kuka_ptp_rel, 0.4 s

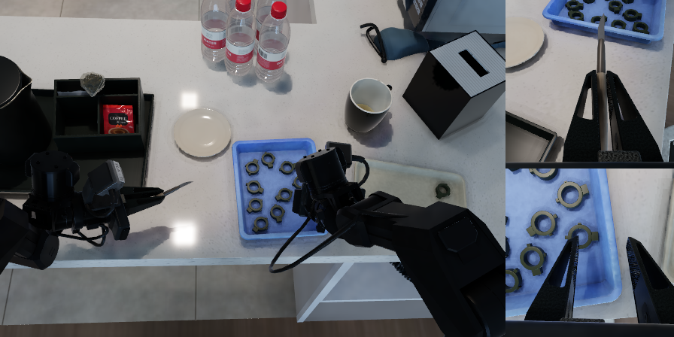R joints 25 113 -60 4 -20 28, 390 -200 64, 57 -7 -82, -13 -99 0, 38. L joints -14 122 -41 -54 -52 24, 380 97 91, 33 -89 -31, -94 -34 0, 9. Camera 11 6 885, 47 -9 -88, -4 -100 8

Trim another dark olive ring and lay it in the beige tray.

R: PTP_REL {A1 7.81, A2 6.12, A3 -4.16, A4 0.39, A5 -3.94, A6 6.07}
R: GRIP(37.7)
L: GRIP(0.0)
